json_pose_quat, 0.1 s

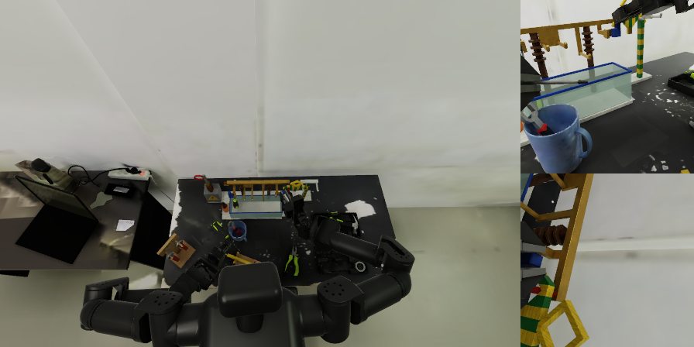R 483 -170 239, 90 27 -35, 29 -96 0, 15. L 286 95 204, 73 -52 -44, -34 28 -90, 3. Camera 44 -28 1300, 46 -3 -89, -6 -100 0
{"right": {"position": [0.483, -0.170, 0.239], "rotation": [0.084, -0.811, -0.120, -0.566], "gripper": 0.015}, "left": {"position": [0.286, 0.095, 0.204], "rotation": [0.250, -0.376, 0.760, -0.468], "gripper": 0.003}}

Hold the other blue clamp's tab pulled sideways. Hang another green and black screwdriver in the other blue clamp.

{"right": {"position": [0.483, -0.173, 0.239], "rotation": [0.082, -0.812, -0.117, -0.566], "gripper": 0.000}, "left": {"position": [0.303, 0.067, 0.220], "rotation": [0.216, -0.432, 0.697, -0.530], "gripper": 0.000}}
